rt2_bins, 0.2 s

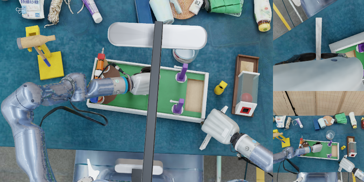R 254 -248 92, 9 -5 -99, 47 88 0, 9, tips -4 99 109, -22 106 140, -25 79 89, -39 79 74, -58 82 68. L 444 4 51, 51 11 -85, -9 -98 -17, 28, tips 3 95 121, 24 118 144, 24 77 86, 39 75 74, 56 75 66. Camera 32 7 1244, 28 2 -96, 6 -100 0

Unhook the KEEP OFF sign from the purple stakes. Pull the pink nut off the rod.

0 126 127 110 128 129 126 255 128 128 128 128 128 128 128 128 128 128 128 128 128 128 128 128 128 128 128 128 128 255 128 128 128 128 128 128 128 128 128 128 128 128 128 128 128
